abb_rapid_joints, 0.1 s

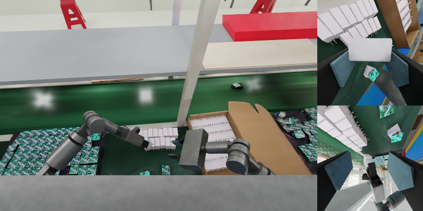R joints 103 -89 42 100 27 -66 -22, 310 -72 193, 22 68 -70, -95 31 1, 57. L joints -99 -99 129 -92 -27 81 -11, 358 75 154, -1 -60 -80, -49 -69 53, 51. Torso joints 138. Base. Camera 74 1 851, 59 -1 -81, 0 -100 1
T_ROB_R: MoveAbsJ [102.8,-89.2,42.3,100.4,27.5,-65.9,-22.2], vmax, fine, tool0;
T_ROB_R: g_MoveTo 57.4;
T_ROB_L: MoveAbsJ [-98.5,-99.5,128.7,-92.4,-26.7,81.3,-11.3], vmax, fine, tool0;
T_ROB_L: g_MoveTo 50.7;
Set_torso [138.3];
Set_base [0.0,0.0,0.0];

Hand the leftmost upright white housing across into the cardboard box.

T_ROB_R: MoveAbsJ [102.7,-92.5,42.4,99.0,25.1,-66.9,-22.3], vmax, fine, tool0;
T_ROB_R: g_MoveTo 55.8;
T_ROB_L: MoveAbsJ [-93.4,-100.0,129.2,-95.9,-27.0,76.1,-21.6], vmax, fine, tool0;
T_ROB_L: g_MoveTo 39.4;
Set_base [-0.1,0.0,0.0];
